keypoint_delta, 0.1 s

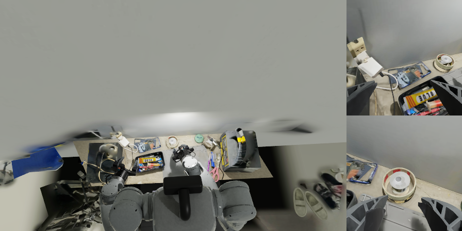R 30 1362 333, -31 68 67, 91 0 42, 49. L -271 1248 231, 21 57 80, 97 -3 -24, 79. Camera 1473, 0 92 39, 100 1 0

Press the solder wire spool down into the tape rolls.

R501499488489500495510500505
